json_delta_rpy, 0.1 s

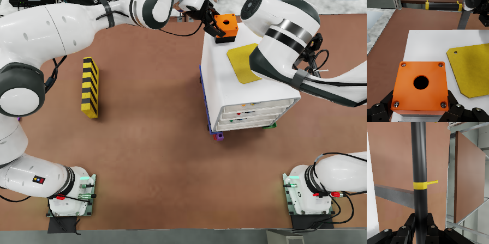R 377 -410 416, 9 -76 -65, 4 -65 76, 21. L 511 -117 417, 8 -70 -71, -99 -11 0, 74. Camera -98 20 1039, 36 0 -93, -1 -100 -1

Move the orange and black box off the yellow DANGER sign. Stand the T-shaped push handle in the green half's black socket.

{"right": {"position": {"x": 0.0, "y": -0.4, "z": -0.5}, "rotation": {"roll": 0.2, "pitch": 0.0, "yaw": 0.0}, "grip": 0.00}, "left": {"grip": 0.38}}
